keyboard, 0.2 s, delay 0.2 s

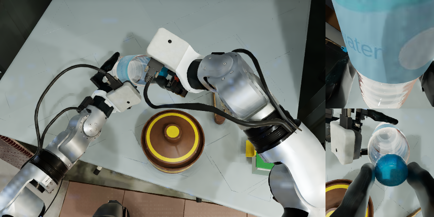R -3 470 306, -59 65 48, 47 -20 86, 32. L -84 564 374, 42 13 90, 56 74 -37, 62. Camera 681, 0 90 44, 100 0 0

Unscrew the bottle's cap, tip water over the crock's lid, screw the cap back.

R> k4 e4 j3 x32 L> d1 x41
